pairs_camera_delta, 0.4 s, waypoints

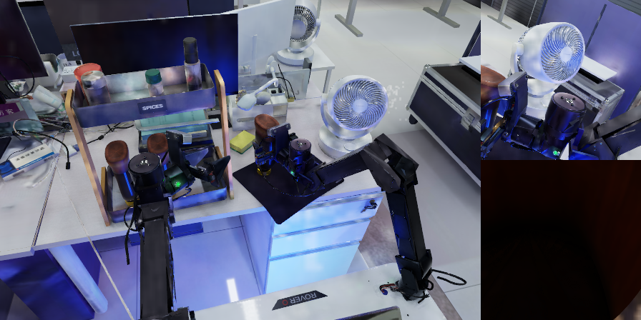R 86 -68 1118, -51 -53 68, 86 -36 37, 87. L -61 -10 781, 72 -48 51, 65 20 -73, 87. Camera 867, 0 -73 -69

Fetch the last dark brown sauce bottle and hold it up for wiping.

R: position x=-1 y=+2 z=+1 rotation rx=-0.6 ry=+0.0 rz=-0.8 grip=-42 | L: position x=+0 y=+0 z=+0 grip=+1
